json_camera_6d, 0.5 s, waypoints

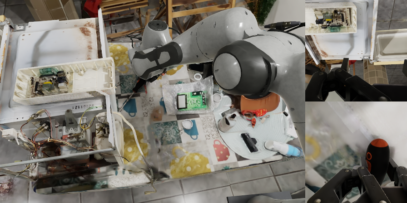R -47 -105 1040, -19 47 86, 84 53 -11, 37. L -429 -87 386, -6 -4 100, -100 7 -6, 89. Camera 904, 4 -45 -89
{"right": {"position": [-0.047, -0.105, 1.040], "rotation": [0.504, -0.706, 0.497, 0.843, 0.528, -0.106], "gripper": 0.037}, "left": {"position": [-0.429, -0.087, 0.386], "rotation": [0.063, 0.997, 0.048, -0.996, 0.066, -0.059], "gripper": 0.089}}

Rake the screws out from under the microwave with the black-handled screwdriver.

{"right": {"position": [-0.048, -0.107, 1.041], "rotation": [0.501, -0.705, 0.502, 0.845, 0.525, -0.105], "gripper": 0.000}, "left": {"position": [-0.429, -0.087, 0.386], "rotation": [0.063, 0.997, 0.048, -0.996, 0.066, -0.059], "gripper": 0.089}}
